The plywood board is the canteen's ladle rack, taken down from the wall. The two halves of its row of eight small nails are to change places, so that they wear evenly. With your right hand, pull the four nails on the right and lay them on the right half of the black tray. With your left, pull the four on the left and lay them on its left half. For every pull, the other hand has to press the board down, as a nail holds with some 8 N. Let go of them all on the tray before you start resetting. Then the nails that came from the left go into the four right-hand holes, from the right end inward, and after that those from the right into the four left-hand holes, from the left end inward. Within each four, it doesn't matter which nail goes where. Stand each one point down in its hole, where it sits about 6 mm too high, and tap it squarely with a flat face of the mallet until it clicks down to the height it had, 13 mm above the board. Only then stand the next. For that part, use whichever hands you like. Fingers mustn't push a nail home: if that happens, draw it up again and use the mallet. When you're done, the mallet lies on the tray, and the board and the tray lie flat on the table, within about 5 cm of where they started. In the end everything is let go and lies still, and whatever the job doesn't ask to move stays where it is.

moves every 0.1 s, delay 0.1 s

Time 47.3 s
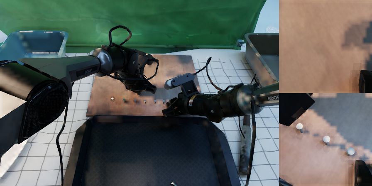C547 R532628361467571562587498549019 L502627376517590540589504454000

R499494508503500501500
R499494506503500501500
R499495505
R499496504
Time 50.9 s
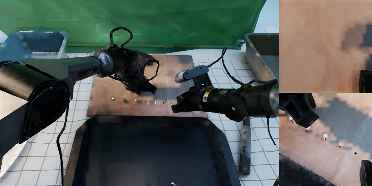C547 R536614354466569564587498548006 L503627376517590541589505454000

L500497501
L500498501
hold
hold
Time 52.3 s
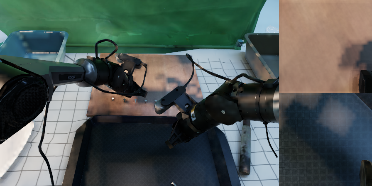C547 R528616323480595524569497572006 L496627375521582553591504458000

R494526449480485480500 L501498501
R498528470488491488500
R499527485493495493500
R500519494496498497500
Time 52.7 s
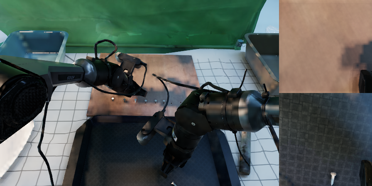C547 R525622310496600504557499582006 L496627376522581554591503458000

R500515496497499498500
R500510496
R501507496
R501506495
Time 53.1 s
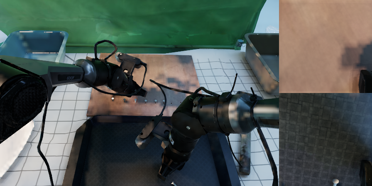C547 R525625310497600503556499583006 L496627376522581555591504458000

R501505495
R501505496
R501505496
R501504496
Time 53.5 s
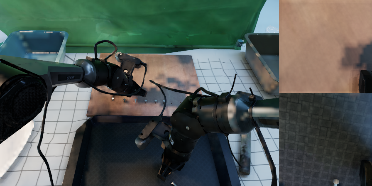C547 R525626310497600502556499583006 L496627376522581555591504458000

R501502497
R501502497
R501502498
R500502498
R500501499
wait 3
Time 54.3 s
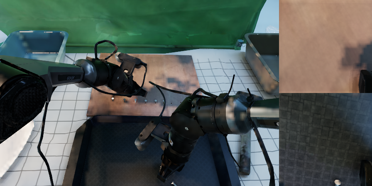C547 R525626309498600502556500583007 L496627376522581555591504458000

hold
hold
R501499500500500500514
R501499501500500500512
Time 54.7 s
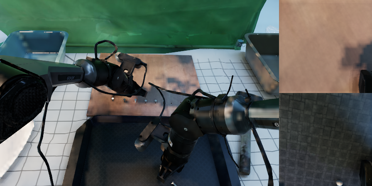C547 R525627309498600501556500583009 L496627376522581555591504458000

R500499501501500500506
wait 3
R500493501
R500487501
R501478513505504506500
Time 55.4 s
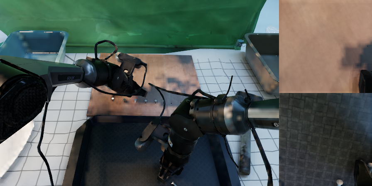C547 R525627308499600500556500583019 L496627376522581555591504458000

R501470525509508511500
R504472552519515519500
R508478572526521525500
R510484587531524528500
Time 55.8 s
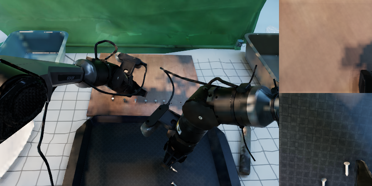C547 R527620317487598512563499578019 L496627376522581555591504458000

R511484594534524528500
R508486591533520525500
R507490585530517522500
R500502565521510514500
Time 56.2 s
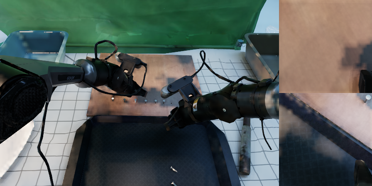C547 R530617344468581549581497558019 L496627376522581555591504458000

R495510549514506509500
R490513535508502505500
R488512529506501503500
R490508523504500502500
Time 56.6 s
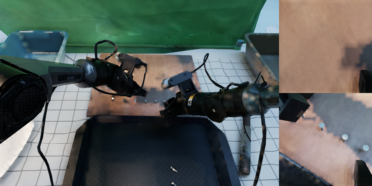C547 R528623357465572560585498552019 L496627376522581555591504458000

R492505518504500502500
R494501514503500502500
R495499511503500502500
R497496509503500502500
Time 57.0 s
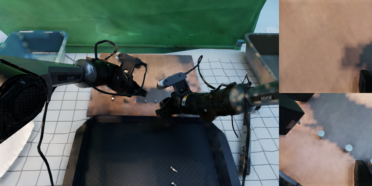C547 R526627360464571560585498553019 L496627376522581555591504458000

R498495508503501501500
R498494507503501501500
R498494507503500501500
R499494507503500502500
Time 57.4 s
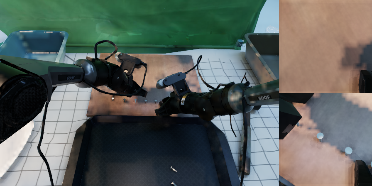C547 R526627361465571561585498552019 L496627376522581555591504458000

R498495506503500501500
R498495505
R499497504
R500498502
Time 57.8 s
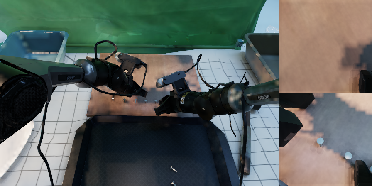C547 R525626362464570562585498552019 L496627376522581555591504458000

hold
hold
hold
R500500500500500500482 L500505500500500500490
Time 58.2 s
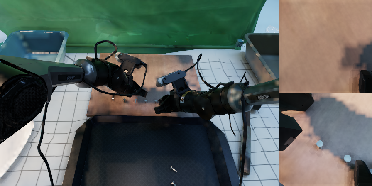C547 R525626362464569563585498552019 L496627376522581555591504458000

R500500500500500500482 L499509500
R500500500500500500494 L498518496
R500500500500500500495 L496527493
R499497501500500500495 L495529492
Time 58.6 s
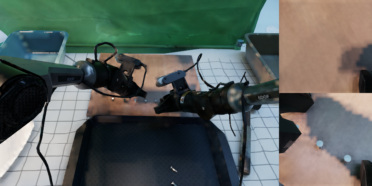C547 R525626362464569563585498552006 L496628375522580556591504458000

R498494503 L495528492
R496486507 L495527491497500502500
R494479511 L494526490495500502500
R493470512 L494526490494500503500
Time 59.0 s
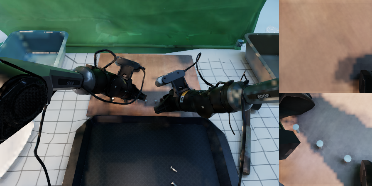C547 R525626363465571561585497552006 L496629376524576560591503458000

R492461514503500502495 L494526490493500504500
R493458513505500503495 L494527489493499503500
R493456512506500504495 L494527489493499503500
R497457504508500505495 L493527489493500504500
